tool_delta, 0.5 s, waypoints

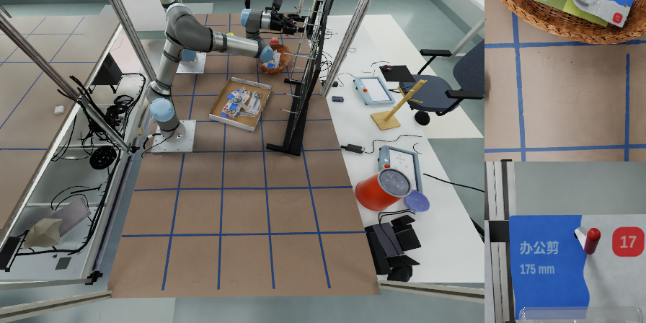R 308 512 1052, 96 -1 -28, -28 1 -96, 82. L 26 643 1484, 0 100 0, 1 0 -100, 87. Camera 997, -1 87 48, 100 1 0

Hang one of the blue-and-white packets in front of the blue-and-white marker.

R497500518501500500459 L500500500
